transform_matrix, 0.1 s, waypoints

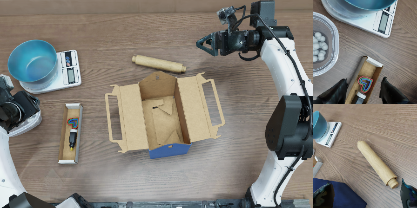R 496 -132 195, 33 78 -53, 54 -62 -57, 62. L 307 388 186, 55 -6 -83, 43 -83 34, 31. Camera 26 22 900, 36 0 -93, -2 -100 -1
right matrix: 0.770 0.544 0.333 0.496 0.097 -0.616 0.782 -0.132 0.631 -0.569 -0.527 0.195; gripper: 0.062
left matrix: 0.713 0.431 0.553 0.307 0.548 -0.834 -0.056 0.388 0.437 0.343 -0.831 0.186; gripper: 0.031

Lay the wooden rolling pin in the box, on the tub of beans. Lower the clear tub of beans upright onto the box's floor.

right matrix: 0.664 0.694 0.276 0.519 0.290 -0.580 0.761 -0.101 0.689 -0.426 -0.587 0.179; gripper: 0.063
left matrix: 0.759 0.484 0.436 0.316 0.490 -0.865 0.107 0.431 0.429 0.132 -0.894 0.170; gripper: 0.036
